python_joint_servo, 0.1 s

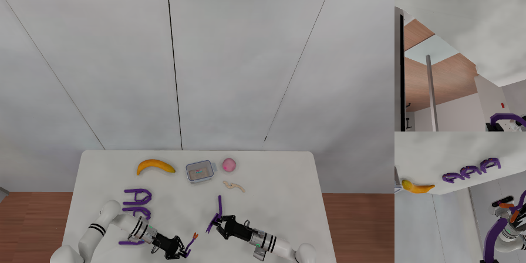R joints -2 98 -99 -75 -50 -71 -99, 311 -105 254, 39 92 -9, -90 40 17, 11. L joints -37 -99 120 50 60 86 -236, 209 14 175, -39 -83 -40, 85 -49 19, 6. Camera 67 -22 1351, 50 -1 -87, -1 -100 1
right.servo_j([-0.043, 1.705, -1.722, -1.313, -0.873, -1.232, -1.736])
right.gripper.move(0.011)
left.servo_j([-0.654, -1.733, 2.100, 0.870, 1.051, 1.509, -4.116])
left.gripper.move(0.006)

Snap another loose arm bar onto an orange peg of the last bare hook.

right.servo_j([-0.009, 1.859, -1.668, -1.095, -0.780, -1.419, -2.001])
right.gripper.move(0.000)
left.servo_j([-0.667, -1.764, 2.089, 0.804, 1.019, 1.544, -4.116])
left.gripper.move(0.000)
